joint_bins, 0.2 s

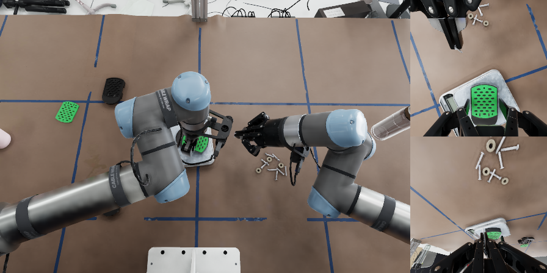R joints 32 -72 93 -29 108 192, 439 -131 105, 23 61 -76, -94 35 0, 6. L joints -28 -143 -79 -91 -108 40, 438 3 59, 0 0 -100, -94 34 0, 72. Camera 192 -21 786, 33 -1 -94, 0 -100 1

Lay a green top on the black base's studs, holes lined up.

126 135 125 124 126 128 0 128 129 125 130 128 127 206
